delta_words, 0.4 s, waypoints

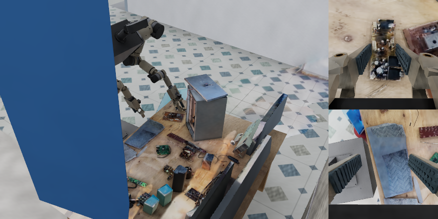R -166 1136 1602, 29 91 30, 71 1 -71, 74. L 136 1279 1896, 47 84 -26, -50 1 -87, 41. Camera 1304, 0 56 83, 100 0 0

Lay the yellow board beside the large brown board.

R right 0 open 1 L down 5 tipaway 0 open 13
